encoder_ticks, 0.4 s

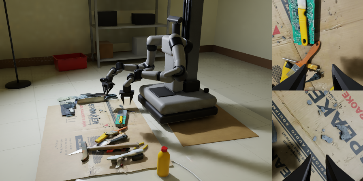R joints 5 29 -4 -121 -31 57 -67, 480 -210 150, 36 35 -87, 71 -70 1, 21. L joints -25 47 -48 -121 -46 31 -86, 409 118 178, 0 -1 -100, -93 36 -1, 39. Camera 925 1694 879, -33 -88 -34, -94 35 0
2109,2373,2003,666,1697,2693,1283,21,1764,2581,1499,671,1520,2400,1071,39

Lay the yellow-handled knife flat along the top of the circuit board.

done
